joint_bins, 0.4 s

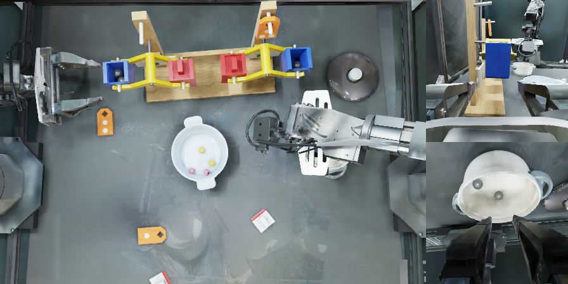R joints -17 7 25 -6 82 -9, 94 -233 91, -1 -44 -90, 100 -6 2, 26. L joints 84 24 65 78 -93 -2, 201 231 114, 10 -99 5, -100 -9 3, 59. Camera -2 -9 857, 12 1 -99, 1 -100 -1

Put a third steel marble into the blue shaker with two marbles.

128 129 131 128 124 128 111 128 128 128 128 128 128 254
